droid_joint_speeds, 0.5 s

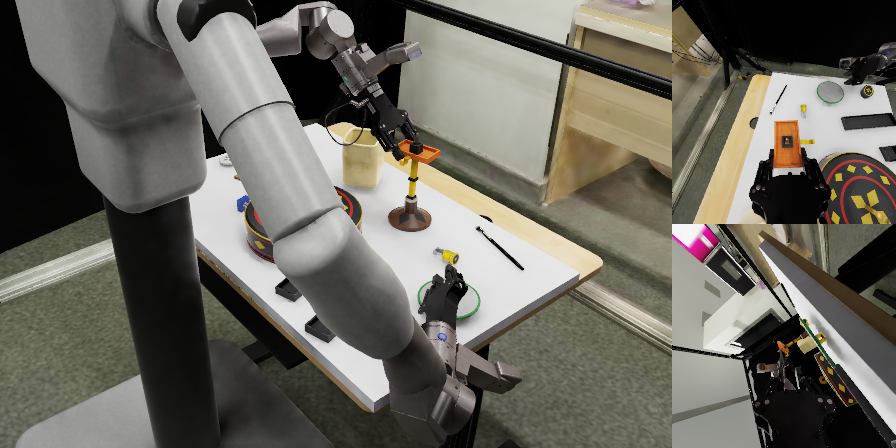R joints -5 53 -45 -52 133 57 60, 332 -329 87, 74 67 3, -39 46 -80, 21. L joints -40 16 47 -74 -2 36 -53, 493 -57 155, 15 -68 -71, -98 -22 0, 46. Camera -359 -932 783, 51 66 -55, 79 -61 0

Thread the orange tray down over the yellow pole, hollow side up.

[0.00, 0.00, 0.00, 0.00, 0.00, 0.00, 0.00, 0.69, 0.05, -0.04, 0.01, 0.13, 0.02, -0.14, 0.05, 0.38]
